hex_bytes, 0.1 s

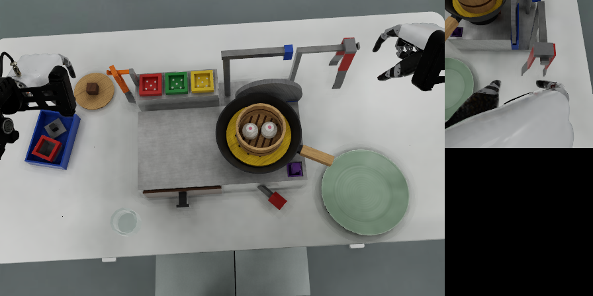R 273 694 385, -58 81 -2, -6 -2 100, 49, tips -1 116 195, 2 181 210, -15 120 159, -37 126 154, -58 132 150. L -338 768 382, 29 95 10, -7 -8 99, 43, tips 5 98 200, 7 174 213, 18 115 159, 40 119 155, 62 123 151. Camera 866, -3 95 30, 100 3 0

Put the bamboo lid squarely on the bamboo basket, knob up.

7D96EF7808047187B96C080080080080080080080080080080080080080080080080E85A8757E87E97BFA22800800800800800800800800800800800800800800800
